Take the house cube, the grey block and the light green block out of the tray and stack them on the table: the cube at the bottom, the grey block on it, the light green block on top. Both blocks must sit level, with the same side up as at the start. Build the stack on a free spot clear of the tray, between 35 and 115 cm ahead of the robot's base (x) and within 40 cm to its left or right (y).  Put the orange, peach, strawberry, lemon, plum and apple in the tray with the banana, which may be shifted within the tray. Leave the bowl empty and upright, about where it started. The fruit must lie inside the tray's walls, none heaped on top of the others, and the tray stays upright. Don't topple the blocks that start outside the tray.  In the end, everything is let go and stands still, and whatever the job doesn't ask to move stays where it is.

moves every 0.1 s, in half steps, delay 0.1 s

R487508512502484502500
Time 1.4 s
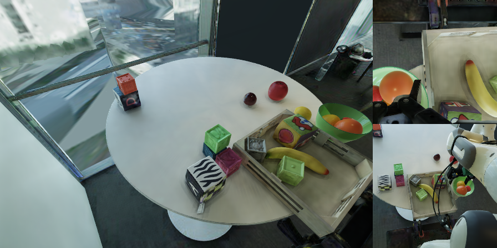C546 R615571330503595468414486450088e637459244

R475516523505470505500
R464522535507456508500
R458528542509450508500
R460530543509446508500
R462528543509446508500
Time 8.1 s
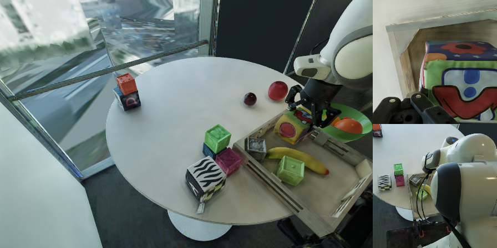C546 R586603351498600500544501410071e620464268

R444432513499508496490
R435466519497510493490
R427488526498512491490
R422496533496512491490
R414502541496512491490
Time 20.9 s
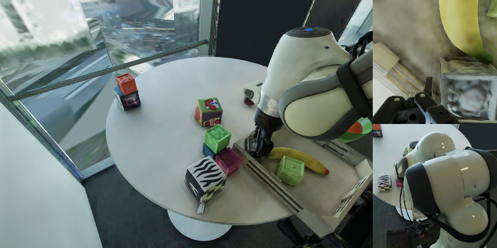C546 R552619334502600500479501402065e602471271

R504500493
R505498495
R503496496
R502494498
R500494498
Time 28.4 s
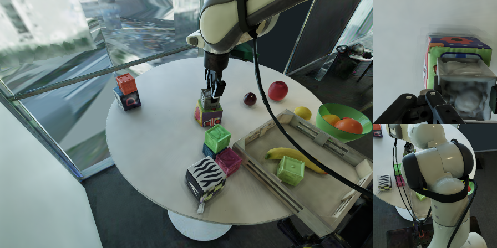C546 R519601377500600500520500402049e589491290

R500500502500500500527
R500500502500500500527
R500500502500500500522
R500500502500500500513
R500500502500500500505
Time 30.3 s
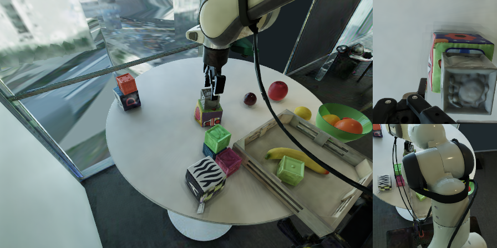C546 R518595378499600501520501402076e590489289

R546432448496512497500
R565460426497518495512
R581482407497524495512
R584494403497526495510
R585500399500528498500
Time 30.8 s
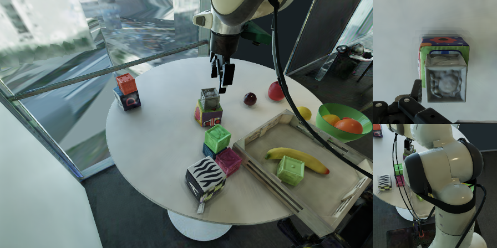C546 R524588372499600499514499401087e595482284

R585502397500528498500
R583502399502528498500
R583504397502528498500
R583506397502528498500
R580506400502528498500
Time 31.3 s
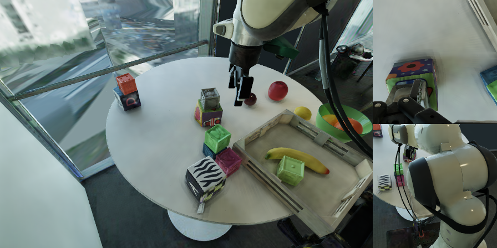C546 R536590358499600498498498400088e603472274

R580510400502528498500
R582512401502528498500
R579512404505528497500
R579514404505526497500
R581514405505526497500
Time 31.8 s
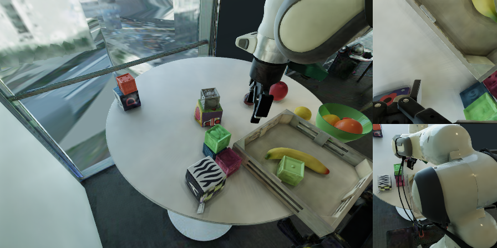C546 R547594344499600498483497402088e611466266

R579514408505524497500
R581516409505524497500
R581518409505524497500
R578520412505522497500
R575522414505522497500
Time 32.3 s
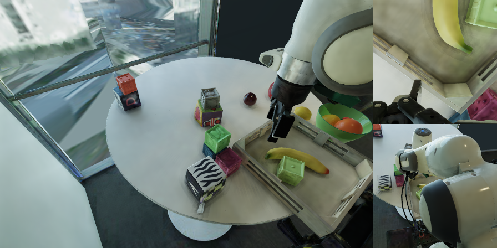C546 R558599331499600497469497405088e618462259

R568522420506520499500
R562522429506518499500
R554518438504514499500
R546512448504512499500
R537510459504510499500
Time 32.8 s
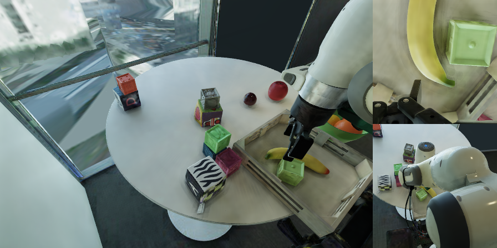C546 R566604321499600498460498408088e622461255

R532510466505510497500
R529512471505508497500
R526512473505508497500
R524512474502506498500
R524514474502506498500
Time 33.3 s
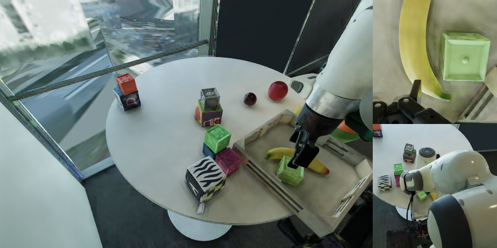C546 R569607318499600499457498410088e623460254

R524514474502508498500
R521512478502506498500
R519508479502506498500
R516504483
R515502485
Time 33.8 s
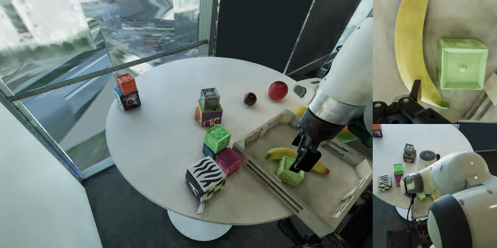C546 R570608317499600499455498411088e623460254

R515502485
R515502485
R513500486
R508498489
R504494493
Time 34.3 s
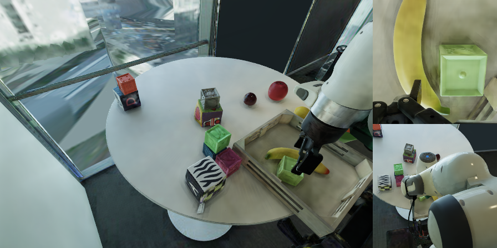C546 R571609316500600499454499411088e623460254

R499494496
R498496498
hold
hold
hold
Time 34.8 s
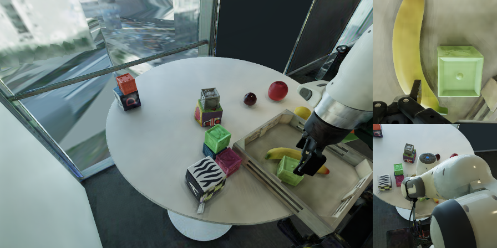C546 R572608315499600500453500411088e625460253

hold
R497520504500496498489
R494534507500494498489
R494536507500494498491
R494544507
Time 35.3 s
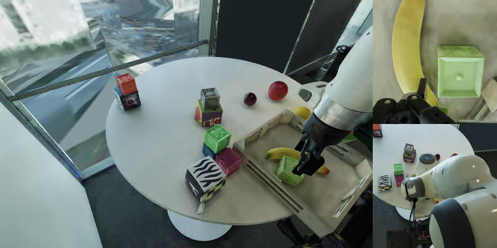C546 R571610315500600501454500411077e623460254

R496544507
R496540507
R496532507
R494528507
R494526509
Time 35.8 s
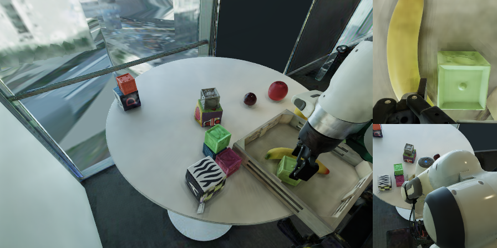C546 R572615315500600501455501411077e619462258

R492524509
R497520504
R500516500
R498512500
R498510500
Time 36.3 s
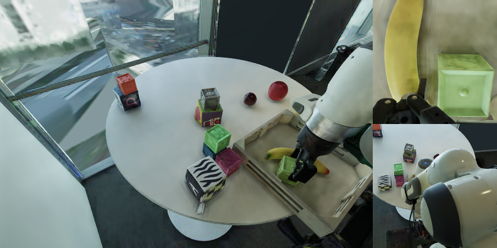C546 R572617315501600501455501411077e617462259

R498510502
R498510502
R498508502
R498508502
R498508502
R498506502
R498504502
R496502501
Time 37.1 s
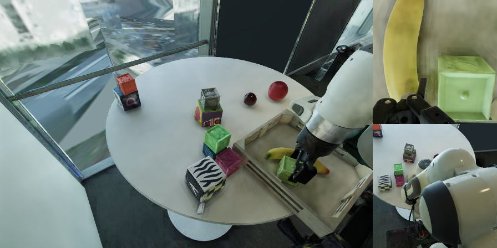C546 R572619314501600500456501410077e617462260

R496500501
R495498503
R497498504
R499498504
hold
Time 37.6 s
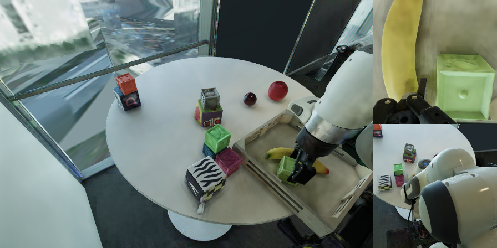C546 R572619315500600500456500410077e616463260

hold
hold
hold
R502500500498500500460
R502500500498500500460
R502500500498500500460
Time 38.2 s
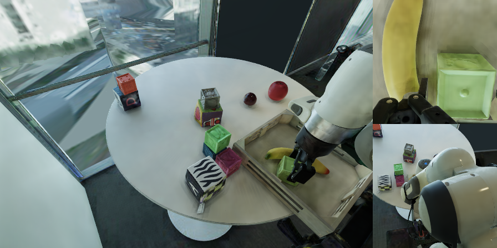C546 R572618315500600500456500410070e616463260

R502500498498500500460
R502498498498500500460
R503500496498500500460
R506476493498500500460
R508452489500500500460
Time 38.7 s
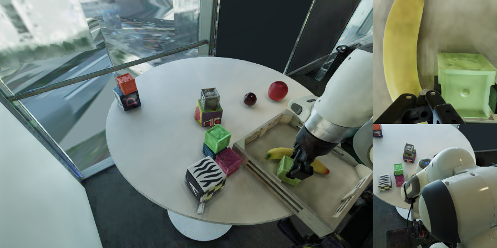C546 R572618315500600500456500410049e618462259

R503412496500494500490
R497376504502486500490
R483358523502480500490
R473354539504476501490
R459372557504474499490
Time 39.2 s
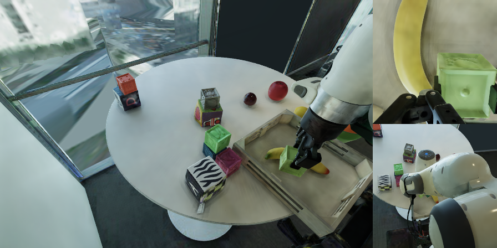C546 R569604317499600498461498408049e625460253

R452392572502474498490
R449422575503476496490
R447444575501478494490
R450462571499480494490
R448474573499480494490
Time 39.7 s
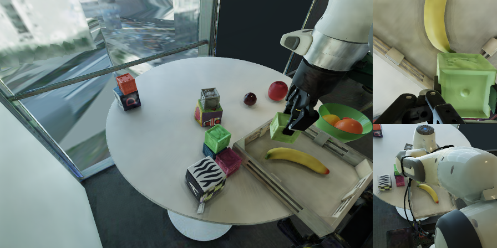C546 R558584330498600500476500403049e627460251

R444478574499482494490
R442482572499482496490
R438482573499482496490
R435484574498482498490
R436484570498484498490
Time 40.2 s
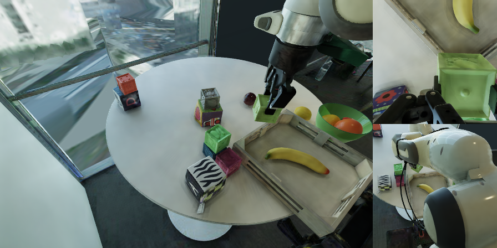C546 R548579342499600501488501401049e618462259

R434486572498484498490
R431488575498484498490
R433490574498484498490
R433494576498484498490
R430496579498484498490
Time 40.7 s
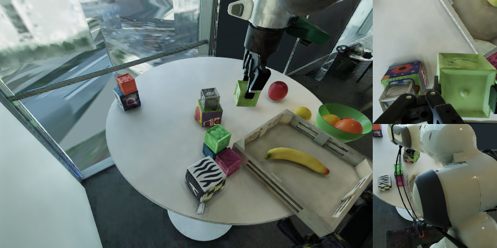C546 R537577355499600501499501400049e609467268

R433498578498484498490
R432500580498484498490
R430502581498484498490
R430504579498484498490
R433510574498486498490
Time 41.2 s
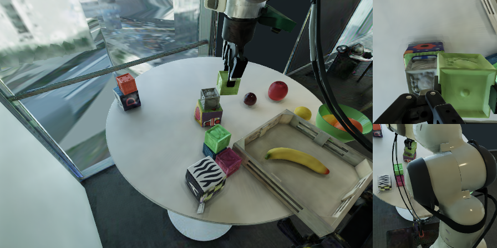C546 R527577366499600500509500400049e600474277

R439516567498488498490
R452516553500490498490
R463524539
R474526527
R480526518
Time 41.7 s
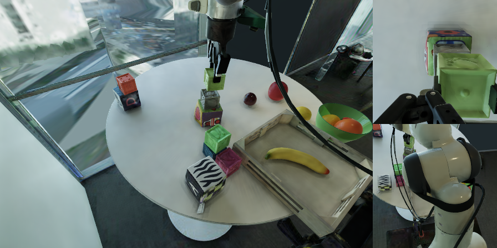C546 R519581376500600500516500401049e593484286

R485518513
R486514509
R488512508
R489512506
R491510504
